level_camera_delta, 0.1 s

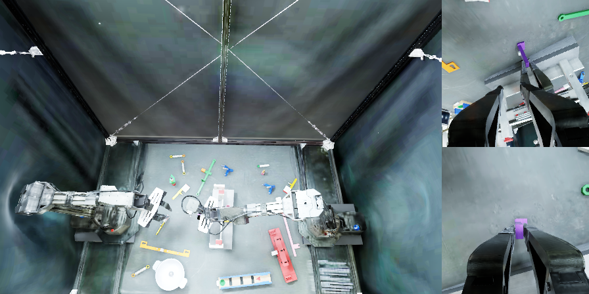R -68 1185 243, -47 87 17, 32 -1 95, 7. L -192 1076 228, 45 89 1, 42 -22 88, 18. Camera 1244, 2 89 45, 100 -2 0

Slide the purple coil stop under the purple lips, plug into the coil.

R501478499500500500493 L500500500500500500501
